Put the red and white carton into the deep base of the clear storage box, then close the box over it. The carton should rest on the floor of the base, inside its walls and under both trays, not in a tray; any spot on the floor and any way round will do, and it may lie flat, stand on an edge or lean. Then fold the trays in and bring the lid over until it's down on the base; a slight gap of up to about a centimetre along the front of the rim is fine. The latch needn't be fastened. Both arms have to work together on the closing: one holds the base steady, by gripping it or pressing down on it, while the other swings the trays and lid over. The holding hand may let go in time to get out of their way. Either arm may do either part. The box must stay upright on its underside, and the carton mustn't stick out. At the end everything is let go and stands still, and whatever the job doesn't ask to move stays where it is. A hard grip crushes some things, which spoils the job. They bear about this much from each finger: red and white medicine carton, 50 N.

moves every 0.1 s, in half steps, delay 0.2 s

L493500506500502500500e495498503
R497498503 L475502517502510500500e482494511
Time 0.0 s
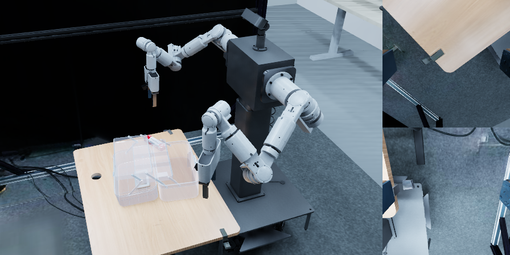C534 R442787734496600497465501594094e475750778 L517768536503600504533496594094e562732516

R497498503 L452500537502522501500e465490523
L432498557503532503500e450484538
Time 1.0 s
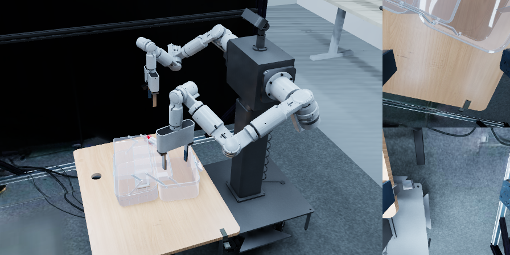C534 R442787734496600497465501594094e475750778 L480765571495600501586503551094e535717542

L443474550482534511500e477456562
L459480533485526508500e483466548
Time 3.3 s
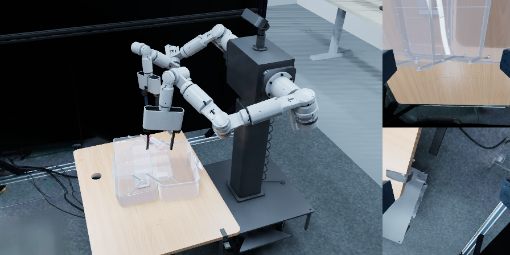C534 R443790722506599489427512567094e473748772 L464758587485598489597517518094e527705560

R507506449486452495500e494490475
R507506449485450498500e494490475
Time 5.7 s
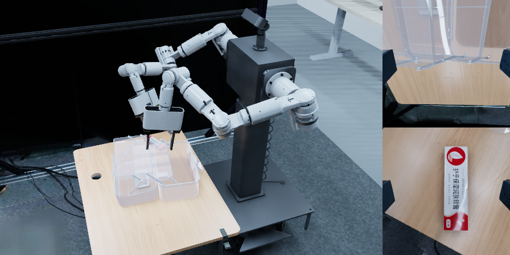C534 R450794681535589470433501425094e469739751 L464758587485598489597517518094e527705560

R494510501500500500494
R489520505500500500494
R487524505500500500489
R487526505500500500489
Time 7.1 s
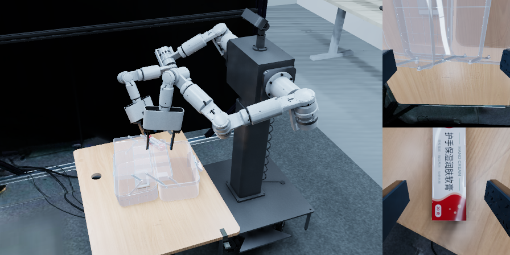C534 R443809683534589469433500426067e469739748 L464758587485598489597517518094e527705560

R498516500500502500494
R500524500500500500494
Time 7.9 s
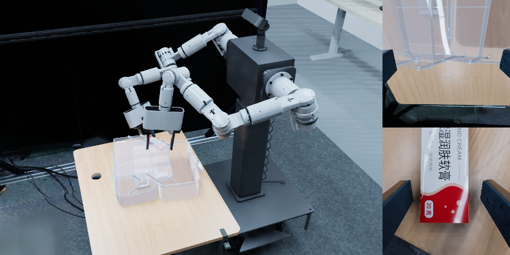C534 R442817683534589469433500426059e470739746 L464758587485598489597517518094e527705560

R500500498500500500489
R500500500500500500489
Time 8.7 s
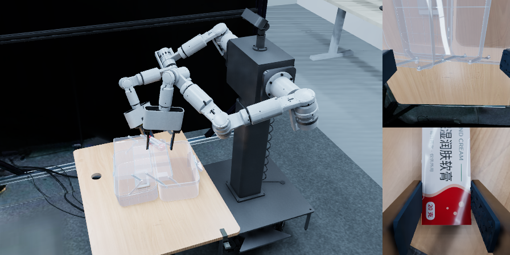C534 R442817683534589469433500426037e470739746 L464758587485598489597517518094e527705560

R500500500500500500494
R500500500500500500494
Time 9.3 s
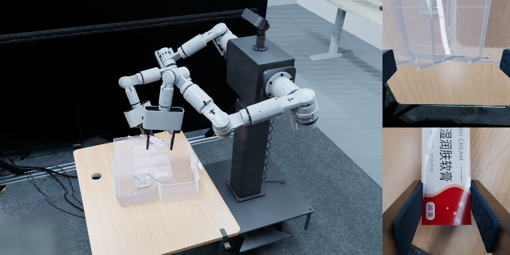C534 R442814683534589469433500426037e470739747 L464758587485598489597517518094e527705560

R546416494500502502500
R548418494500504500500
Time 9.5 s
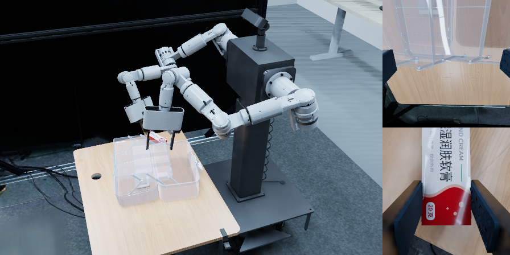C534 R444806682533589468432499427037e469740750 L464758587485598489597517518094e527705560

R547416492
R549416490500504502500
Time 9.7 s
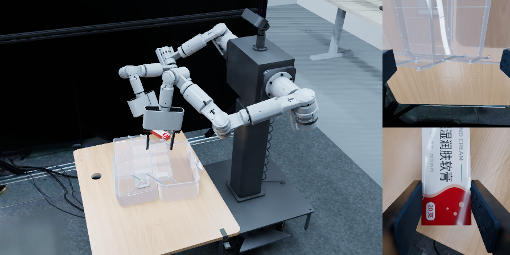C534 R449797681532589468431500428037e470741753 L464758587485598489597517518094e527705560

R549416490
R549414491500502502500
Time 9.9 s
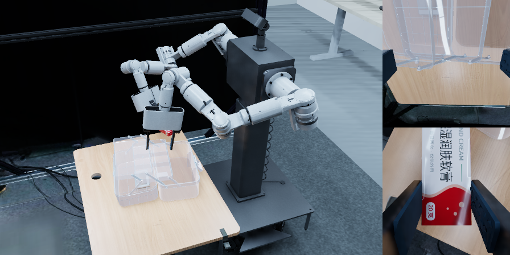C534 R455788680532589468429500429037e469741754 L464758587485598489597517518094e527705560

R528450495
R506488499
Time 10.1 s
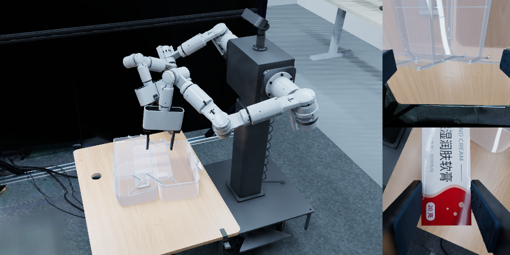C534 R460779680531590468428500431037e469739753 L464758587485598489597517518094e527705560

R500500500500500500504
hold
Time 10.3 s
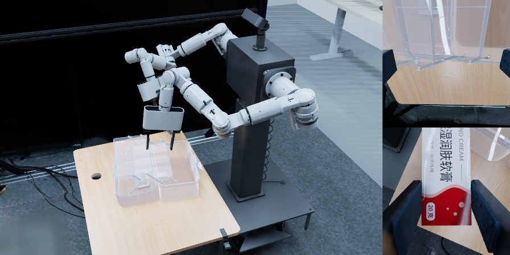C534 R462774679530590468428499430038e468738752 L464758587485598489597517518094e527705560

R501502498502502500500e501502498
R506506490504506499500e503502489
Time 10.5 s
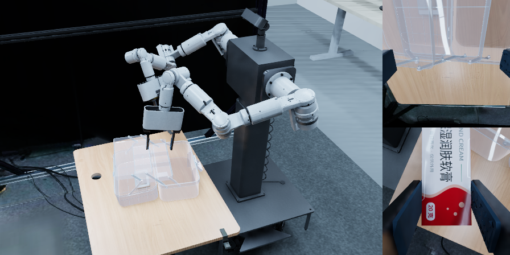C534 R462774679530590468428499430038e468738752 L464758587485598489597517518094e527705560

R513510478508512500500e507504478
R519516470513516501500e510506466
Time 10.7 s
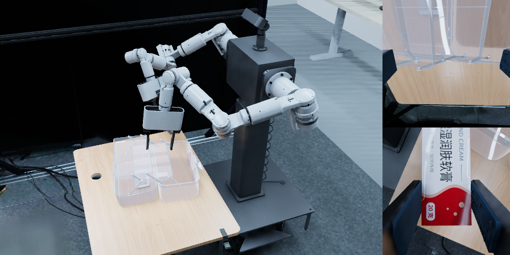C534 R462775679530590468427500432038e468738752 L464758587485598489597517518094e527705560

R524518463513520503500e512506458
R529516453516524504500e517508452
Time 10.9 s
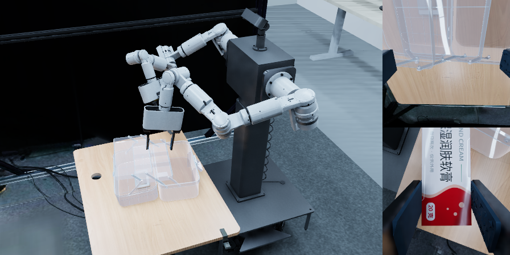C534 R464776676529591471423503436038e469739749 L464758587485598489597517518094e527705560

R532516448516528506500e521506443
R535514444512530507500e524506442
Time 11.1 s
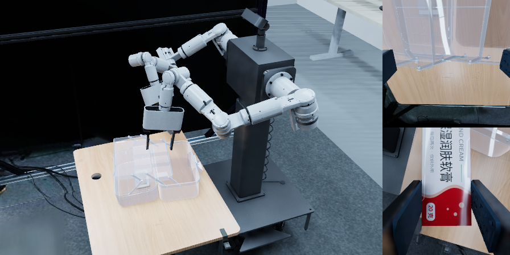C534 R467778672525593473418506443038e471739744 L464758587485598489597517518094e527705560

R538510441511532510500e528506439
R540504438509534510500e531502436
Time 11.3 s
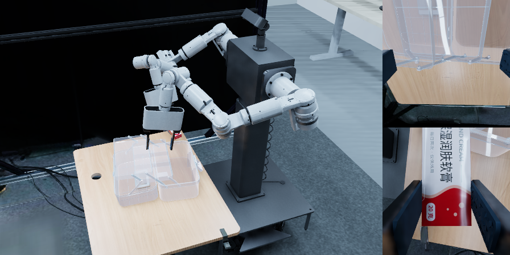C534 R470780667520595476412507454038e473740738 L464758587485598489597517518094e527705560

R539498436505536511500e532500438
R539492436503536512500e534498440
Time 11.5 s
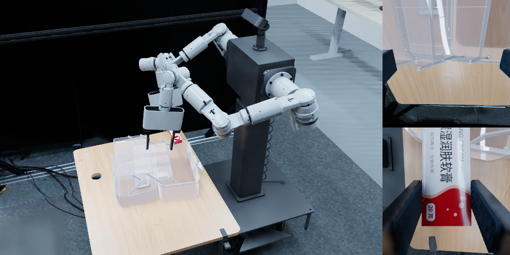C534 R474781660514597478406506466038e476741732 L464758587485598489597517518094e527705560

R538488439499534511500e535496444
R537484443495530512500e535496450
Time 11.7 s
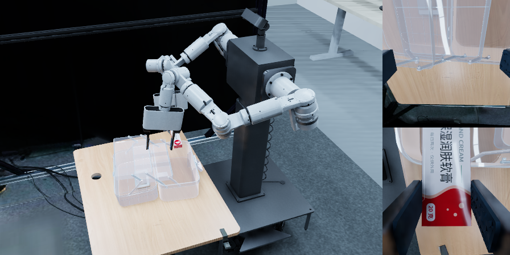C534 R478781654507597479402502481038e479740726 L464758587485598489597517518094e527705560

R536482447494528510500e532496455
R532480455494526508500e529494460
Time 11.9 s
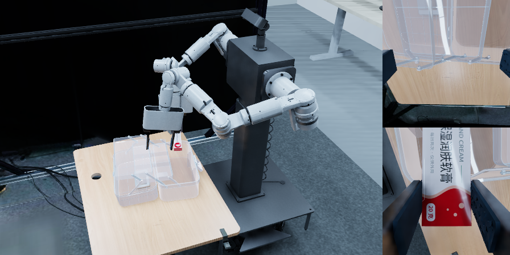C534 R482779648500597477400498494037e483740720 L464758587485598489597517518094e527705560

R526482463493520506500e525496469
R520486472493514504500e517498479
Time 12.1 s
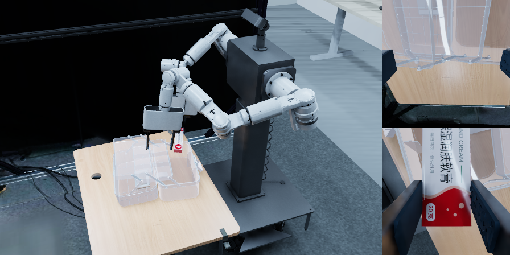C534 R485778642494597476400495505037e486740715 L464758587485598489597517518094e527705560

R513492484497508503500e510498489
R505496495e505498495
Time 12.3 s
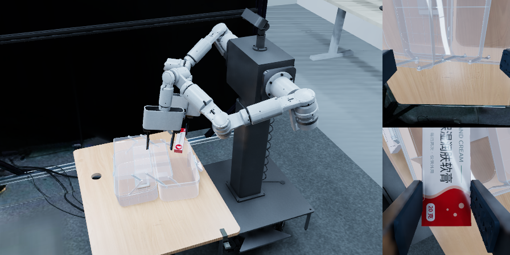C534 R488776639490596474401493512037e488739713 L464758587485598489597517518094e527705560

hold
hold
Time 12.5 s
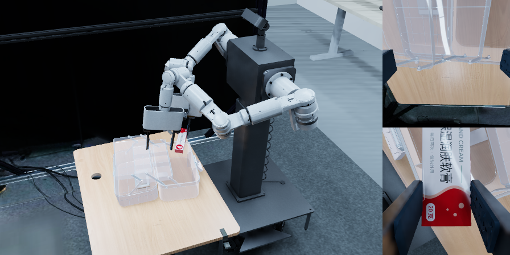C534 R489775637489596473401492514037e489739711 L464758587485598489597517518094e527705560

hold
hold
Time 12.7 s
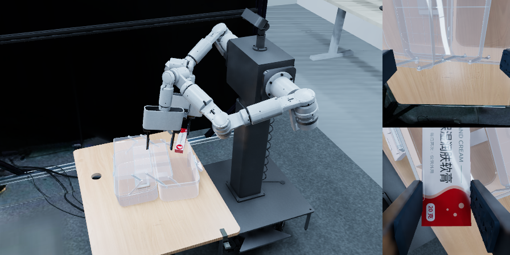C534 R489775637489596473401492514037e490739711 L464758587485598489597517518094e527705560

R497518497e501510506
R485560491e505532519
R477608491500500498500e509554535
R477634498e513566544
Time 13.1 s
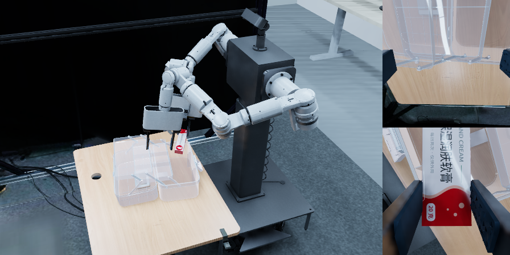C534 R489776637489596473401492514037e490739711 L464758587485598489597517518094e527705560

R483628506e515560544
R492588508e512540530
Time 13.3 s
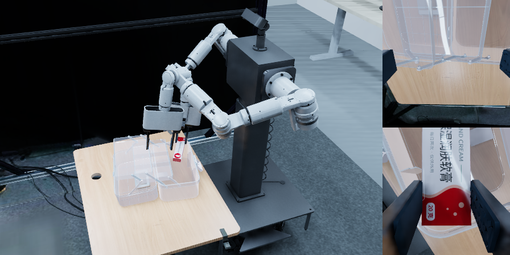C534 R486790635489595472401493514037e491746716 L464758587485598489597517518094e527705560

R497536505e505516513
R499508502
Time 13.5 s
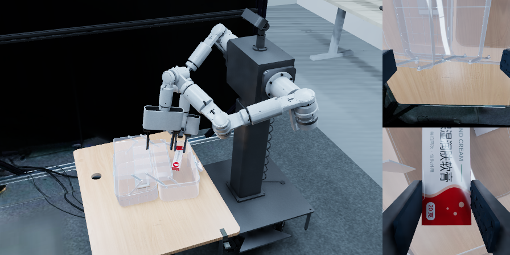C534 R484803636490596473401493514037e493752720 L464758587485598489597517518094e527705560

hold
hold
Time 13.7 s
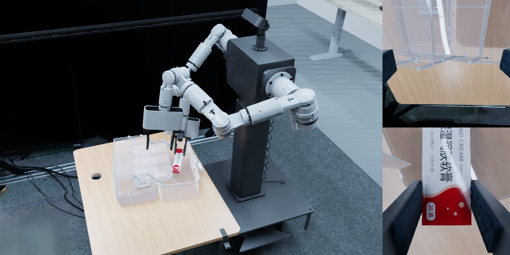C534 R484806637490596473401494514037e493753721 L464758587485598489597517518094e527705560

hold
R498508499500500502500
R498516499
R498518499
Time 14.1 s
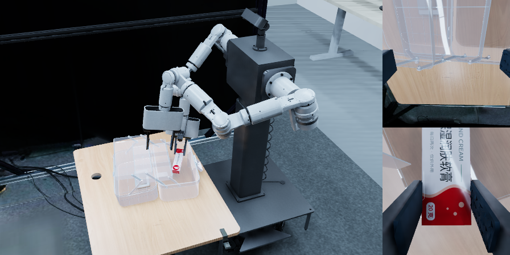C534 R484806636489596473401493514037e493754721 L464758587485598489597517518094e527705560

R498518499
R498520499
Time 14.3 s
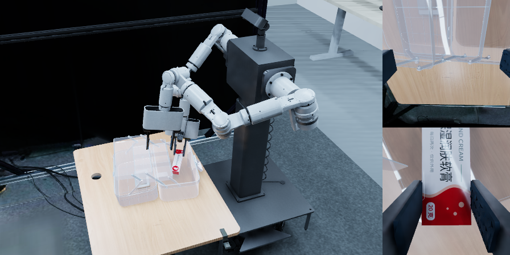C534 R484807636489596473401492514037e493754721 L464758587485598489597517518094e527705560

R496520501500498502500
R498512500500498502514e491498506
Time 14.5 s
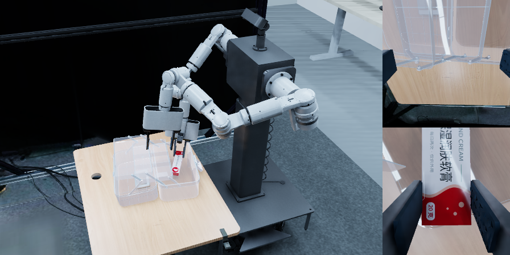C534 R483809636489596473401492514037e494755721 L464758587485598489597517518094e527705560

R500504500500500500514e491494504
R498498500500500500507
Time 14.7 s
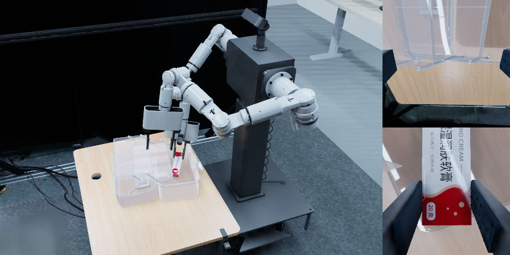C534 R483811636488596473401492513041e494755722 L464758587485598489597517518094e527705560

hold
hold
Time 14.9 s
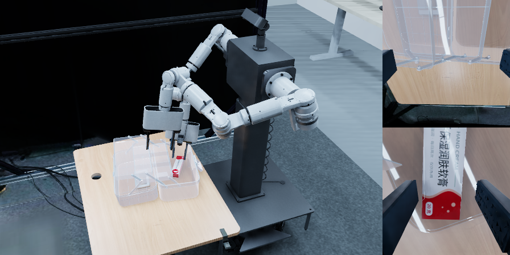C534 R483811636488596473401492513051e493755722 L464758587485598489597517518094e527705560

hold
R504474501
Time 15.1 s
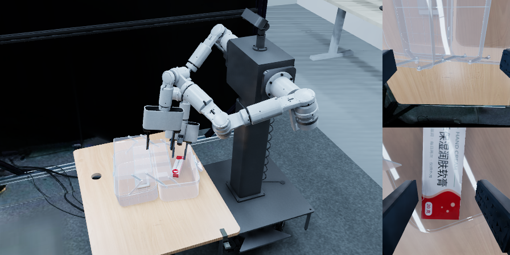C534 R483811636488596473401492513051e493754722 L464758587485598489597517518094e527705560

R511446501498498499500
R510440499485490498495
R508444500474482496495
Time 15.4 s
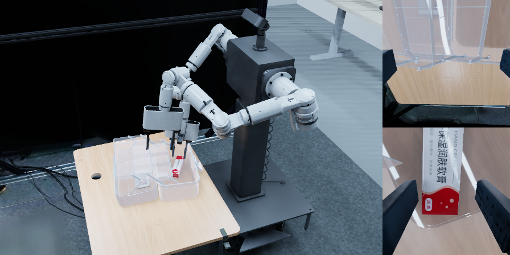C534 R484808636488596473401492513051e492754722 L464758587485598489597517518094e527705560

R507448502474480494493
R509448502474480494495
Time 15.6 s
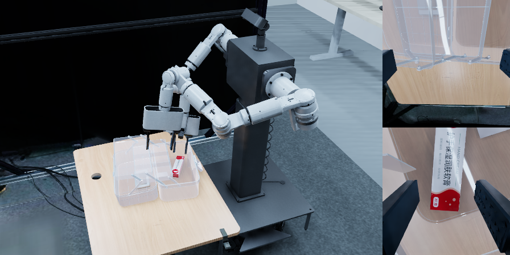C534 R485802636490594468401493510049e491753723 L464758587485598489597517518094e527705560

R513458503472480495495
R516468506472480495500
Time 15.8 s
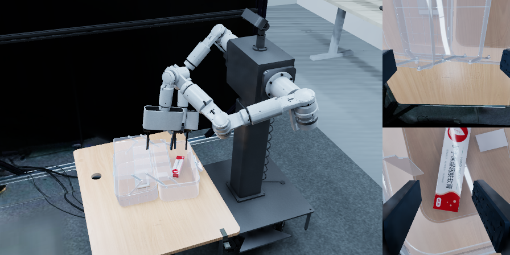C534 R486795636496590456400496501044e488755731 L464758587485598489597517518094e527705560

R519476510474480494500
R521482509474480494500e497520569
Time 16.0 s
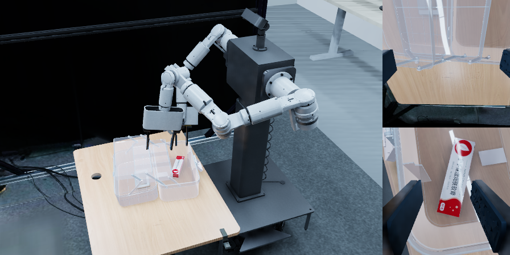C534 R487791636501584446400497493042e487758737 L464758587485598489597517518094e527705560

R523484511473480492500e499520568
R523482511473480492500
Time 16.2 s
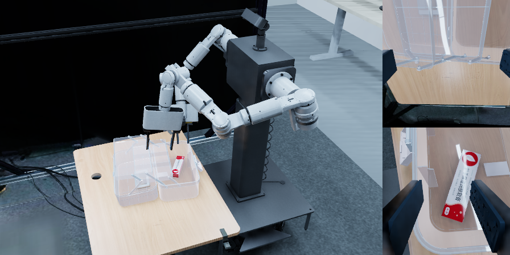C534 R489788637508578438401498486041e487760744 L464758587485598489597517518094e527705560

R523482511474480494500
R523484511474480494500
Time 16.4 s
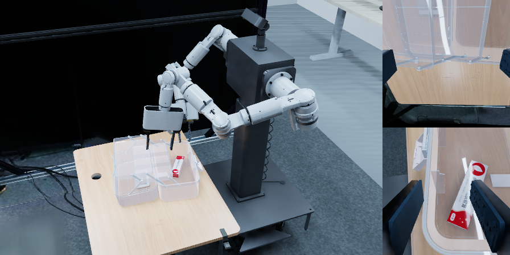C534 R492786638515571431403499478041e487763751 L464758587485598489597517518094e527705560

R523482509473480492500
R523482509473480492500
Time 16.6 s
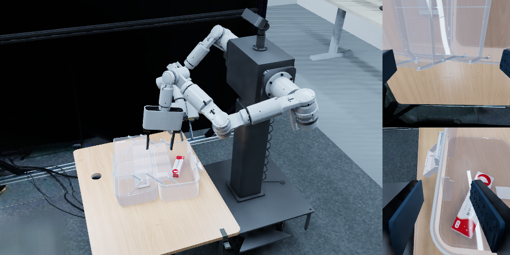C534 R495784638522564426405497470041e489765756 L464758587485598489597517518094e527705560

R514490507484490496500
R503500503
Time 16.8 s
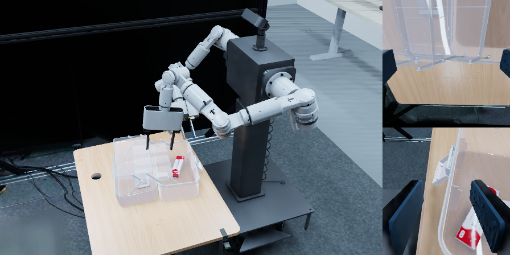C534 R498782639529555422407496462041e491767760 L464758587485598489597517518094e527705560

hold
hold
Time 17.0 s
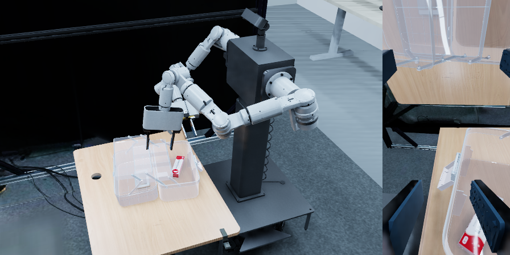C534 R499781640532551420408496460041e492768762 L464758587485598489597517518094e527705560

hold
R500518500500498498500e506504500
R498562500e524518504
R499598504499496496500e537526509
